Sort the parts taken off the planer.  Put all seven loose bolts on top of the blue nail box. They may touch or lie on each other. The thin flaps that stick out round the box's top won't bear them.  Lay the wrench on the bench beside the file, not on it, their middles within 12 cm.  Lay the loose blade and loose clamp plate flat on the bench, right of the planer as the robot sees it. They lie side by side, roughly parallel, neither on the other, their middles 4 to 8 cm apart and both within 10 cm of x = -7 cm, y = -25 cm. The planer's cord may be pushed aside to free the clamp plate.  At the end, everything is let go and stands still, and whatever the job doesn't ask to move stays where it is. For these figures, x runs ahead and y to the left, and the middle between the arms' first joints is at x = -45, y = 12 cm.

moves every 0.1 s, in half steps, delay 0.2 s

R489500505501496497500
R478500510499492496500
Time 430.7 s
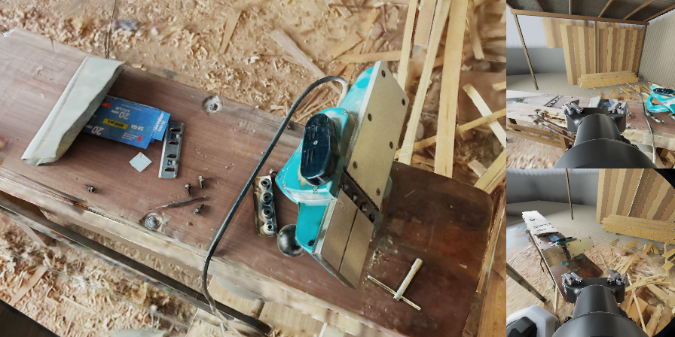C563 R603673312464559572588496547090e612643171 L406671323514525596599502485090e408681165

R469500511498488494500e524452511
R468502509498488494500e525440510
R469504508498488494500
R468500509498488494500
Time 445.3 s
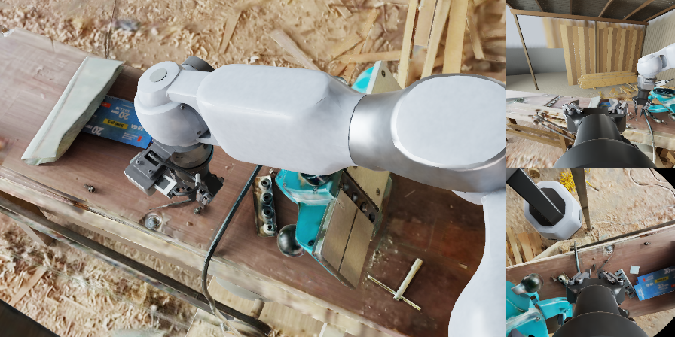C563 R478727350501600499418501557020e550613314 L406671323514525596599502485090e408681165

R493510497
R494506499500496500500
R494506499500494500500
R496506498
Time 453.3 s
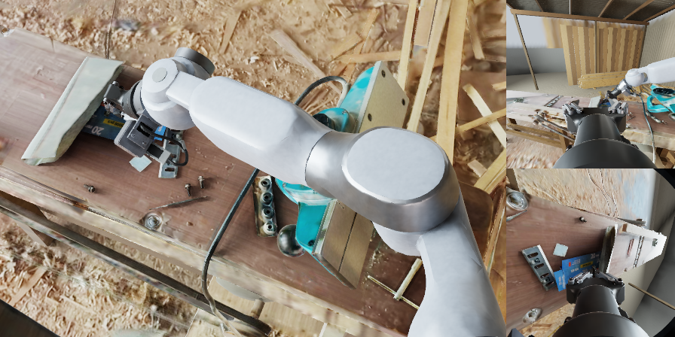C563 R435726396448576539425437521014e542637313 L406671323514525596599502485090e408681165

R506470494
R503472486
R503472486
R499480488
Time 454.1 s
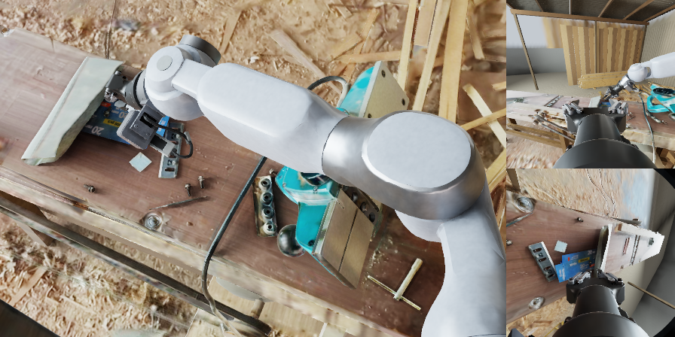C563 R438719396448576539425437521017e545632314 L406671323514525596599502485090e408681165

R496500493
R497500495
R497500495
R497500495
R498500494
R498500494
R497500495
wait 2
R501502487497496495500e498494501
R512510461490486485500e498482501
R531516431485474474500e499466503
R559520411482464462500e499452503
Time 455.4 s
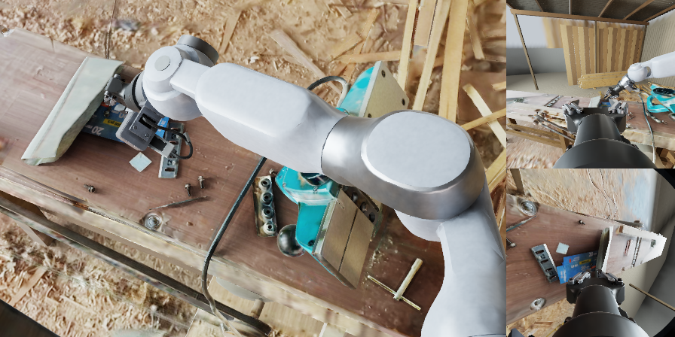C563 R439720391450580534421442520017e545629315 L406671323514525596599502485090e408681165

R587516404482456452500e498444501
R611502414484454446500e497440499
R623490428486456447500e498442497
R620482449490462452500e499448496
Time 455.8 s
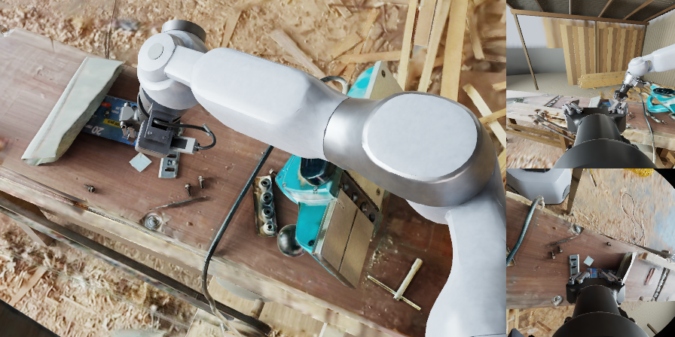C563 R456724372474596509403474499017e545620315 L406671323514525596599502485090e408681165

R601480467492470462500e499460496
R562484485497480478500e501474497
R524494493499492491500e502490499
R507500496
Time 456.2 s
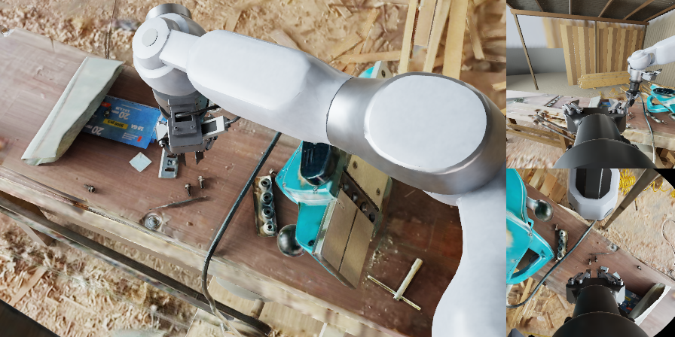C563 R476720365500600501402500478017e545612314 L406671323514525596599502485090e408681165

R502502496
hold
hold
hold
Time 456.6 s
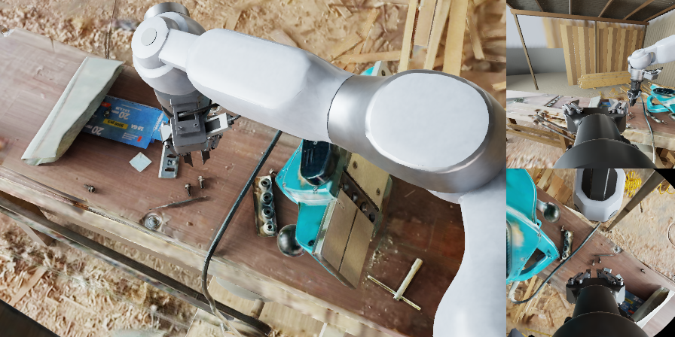C563 R477720365501600501403501477017e545612314 L406671323514525596599502485090e408681165

hold
R501514497
R501526497
R502532499
R501518504e509534503
R503516508e512538504
R499522506
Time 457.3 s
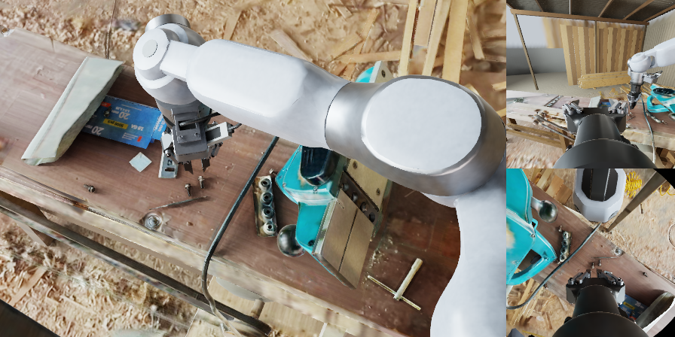C563 R477725363502600500403502476017e545615315 L406671323514525596599502485090e408681165

R501528504
R500516507
R502518506
R503524508e503528501
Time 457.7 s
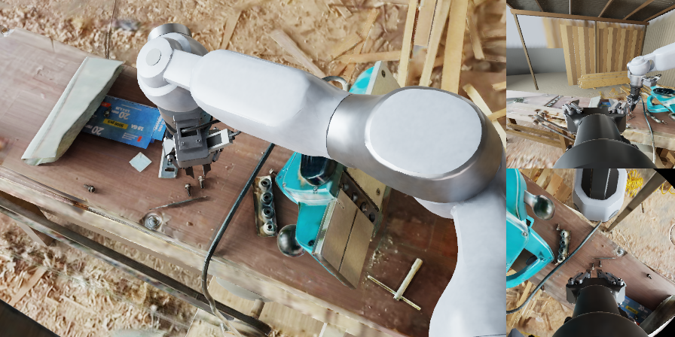C563 R477730363501600500403501476017e545621315 L406671323514525596599502485090e408681165

R503522505e504530499
R501516504
R502512511
R503508508500500500483
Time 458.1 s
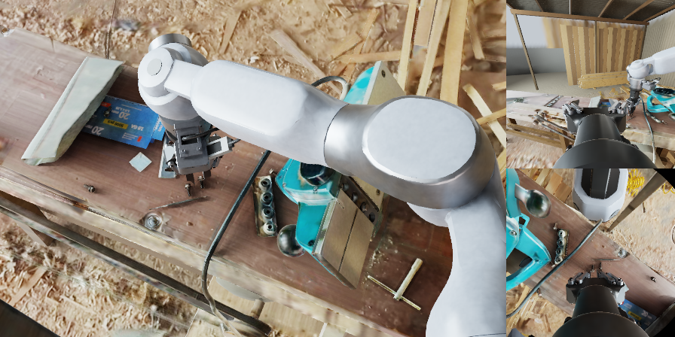C563 R477734363501600500403501476017e545624315 L406671323514525596599502485090e408681165

R502502506500500500483
R502502503501502502490
R502502503501502502490
R504502502502500499490
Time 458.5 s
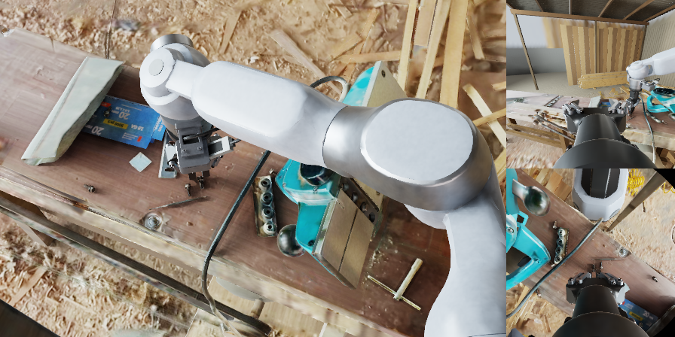C563 R477734364500600500403500477011e545625315 L406671323514525596599502485090e408681165

R498490504
R494480506
R489470509501500502490
R490468514
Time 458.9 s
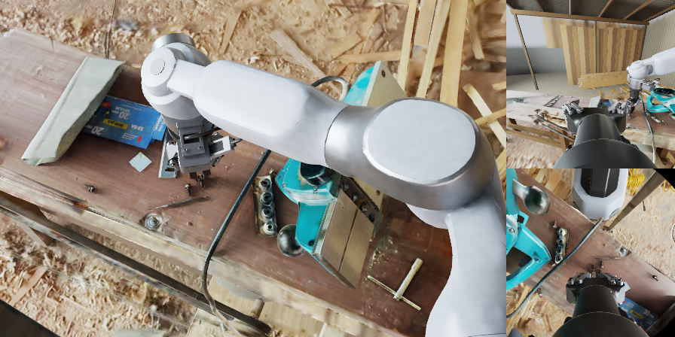C563 R477733364501600500403501477011e545624315 L406671323514525596599502485090e408681165

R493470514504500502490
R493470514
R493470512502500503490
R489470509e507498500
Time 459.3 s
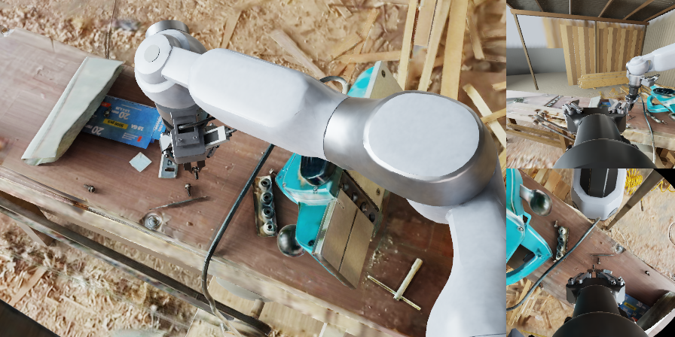C563 R475727366500600502403500477011e545622315 L406671323514525596599502485090e408681165

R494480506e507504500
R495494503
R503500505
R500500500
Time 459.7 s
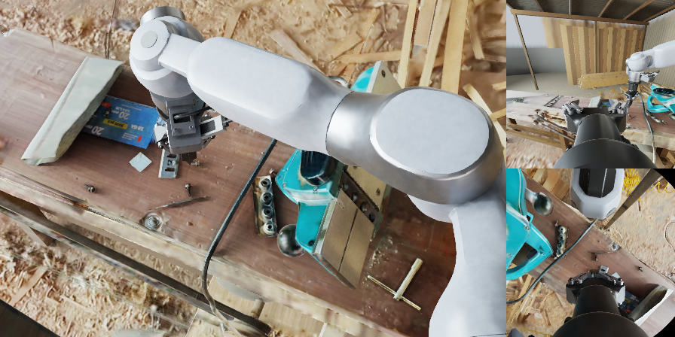C563 R473723367498600502403498476000e546621315 L406671323514525596599502485090e408681165

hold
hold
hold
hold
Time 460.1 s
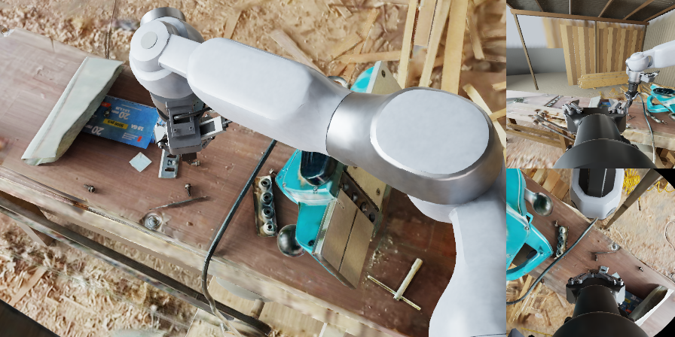C563 R473724367498600502403499477000e546622315 L406671323514525596599502485090e408681165

R501502502498516501500
R502504503497532502500
R503506508497536502500
R505506511498538501500
R504504509498540501500
R503504508497538502500
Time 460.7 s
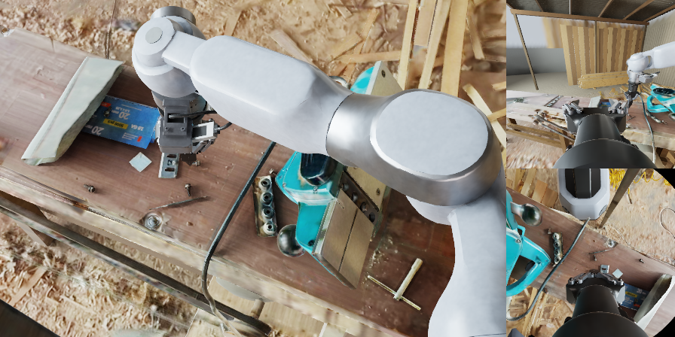C563 R474725367497600501400497502000e546623315 L406671323514525596599502485090e408681165

R502504511497538502500
R504506509498538501500
R504506509498538501514e494494499
R503506508497538502507e493492500
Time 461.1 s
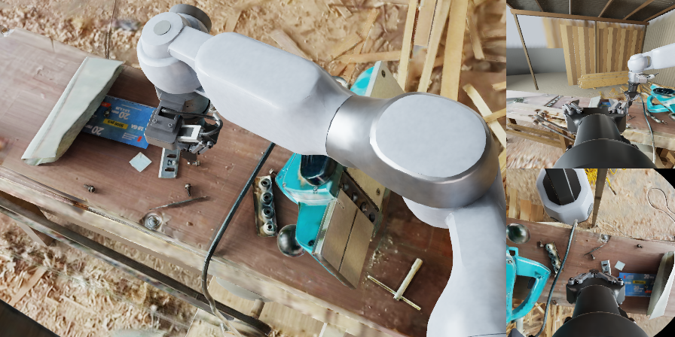C563 R474726368497600500405497530000e546624315 L406671323514525596599502485090e408681165

R507504514498538501507
R506504513498538501500
R505504511498538501506
R505504511498538501506
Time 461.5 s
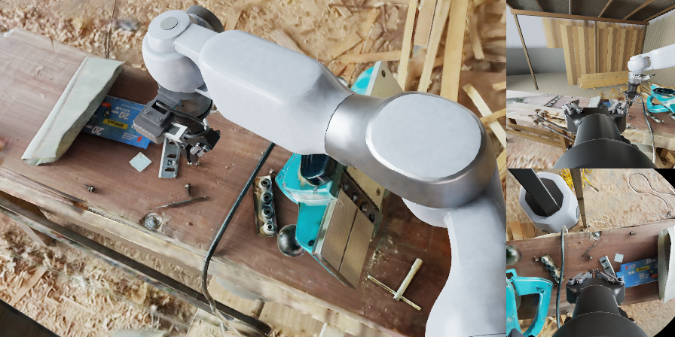C563 R475727369495600498417497555007e545625315 L406671323514525596599502485090e408681165

R504504509497538502508
R506506508497540502505
R507506510497540502507e500498500
R504506509497538502506e498496501
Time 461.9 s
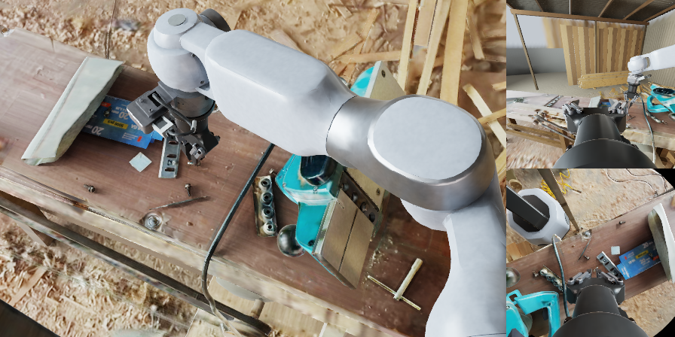C563 R475728370494600498435497576015e546626315 L406671323514525596599502485090e408681165

R507504514500538500500
R503504512500538500500
R503506508498538501500
R502506506497538502500
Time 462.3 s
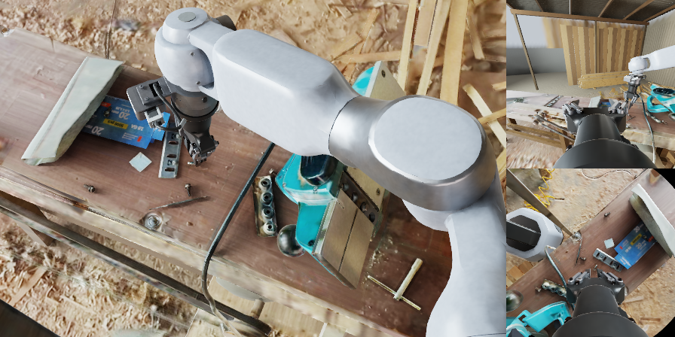C563 R476729371492600498459498591021e546627315 L406671323514525596599502485090e408681165

R504506509497538502500
R505506511499538503500
R504506509499538503500e506498501
R501508502497536502500e482452502
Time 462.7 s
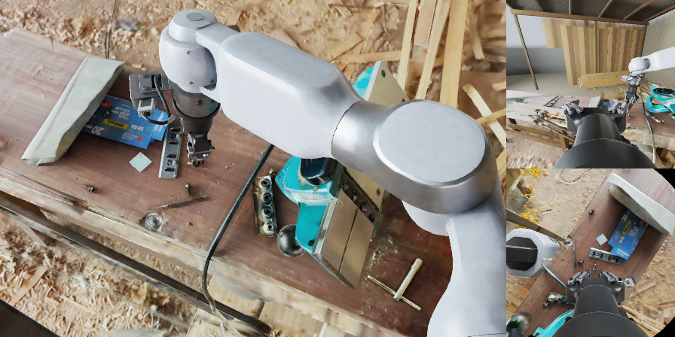C563 R477730372491600499487499599021e547627315 L406671323514525596599502485090e408681165

R503504501499520498500
R515500512503504493500
R508500504
hold
